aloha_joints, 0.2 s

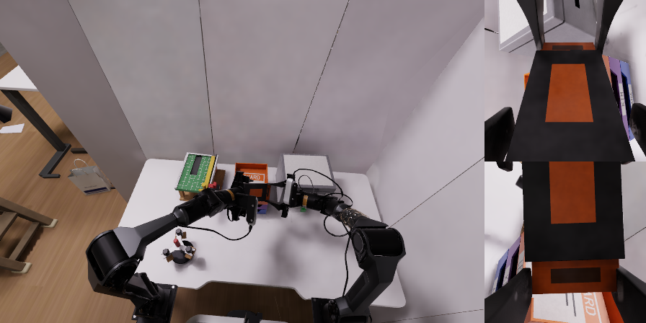R joints 7 107 -54 -82 -58 -1, 370 -69 196, 32 91 -28, 75 -6 66, 60. L joints -43 88 -63 5 20 57, 326 10 247, 57 -50 -66, -75 3 -66, 88. Camera -99 12 972, 62 4 -79, 8 -100 2
[-0.751, 1.536, -1.096, 0.088, 0.344, 0.987, 0.88, 0.118, 1.859, -0.941, -1.439, -1.019, -0.014, 0.60]

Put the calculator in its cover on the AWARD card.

[-0.746, 1.522, -1.091, 0.091, 0.342, 0.994, 0.88, 0.101, 1.857, -0.943, -1.451, -0.983, -0.012, 0.19]
